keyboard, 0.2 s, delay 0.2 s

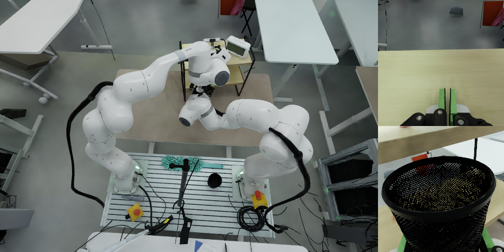R 103 909 719, 39 20 90, 92 0 -40, 80. L 101 777 811, -12 44 89, 99 0 14, 5. Camera 1139, 0 91 42, 100 0 0

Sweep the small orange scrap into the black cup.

R> x41 L> f2 s14 k1
